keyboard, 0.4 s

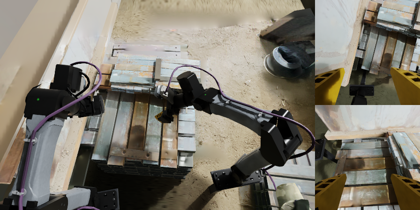R 6 717 412, -80 59 11, 13 -1 99, 93. L -258 594 335, -9 89 44, 98 1 18, 92. Camera 889, 0 86 50, 100 0 0

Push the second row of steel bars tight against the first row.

R> w1 x1
